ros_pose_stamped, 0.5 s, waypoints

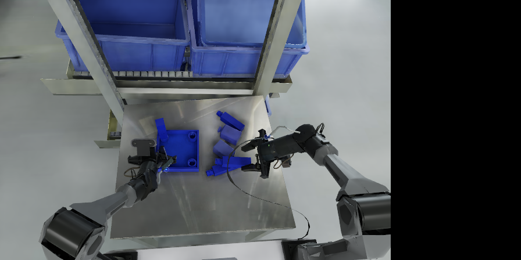R 303 -142 83, 10 65 -76, 99 -15 0, 56. L 377 168 43, 80 -6 -60, 7 100 -1, 28. Camera -7 32 849, 49 -1 -87, -6 -100 -2
right_pose: {position: {x: 0.3028, y: -0.1424, z: 0.0830}, orientation: {x: -0.711, y: -0.610, z: -0.264, w: 0.229}}
right_gripper: {position: 0.0558}
left_pose: {position: {x: 0.3766, y: 0.1682, z: 0.0427}, orientation: {x: 0.030, y: 0.894, z: -0.018, w: 0.447}}
left_gripper: {position: 0.0282}

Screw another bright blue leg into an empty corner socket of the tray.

right_pose: {position: {x: 0.2999, y: -0.1410, z: 0.0605}, orientation: {x: -0.706, y: -0.615, z: -0.264, w: 0.233}}
right_gripper: {position: 0.0568}
left_pose: {position: {x: 0.3783, y: 0.1686, z: 0.0289}, orientation: {x: 0.027, y: 0.892, z: -0.019, w: 0.452}}
left_gripper: {position: 0.0271}
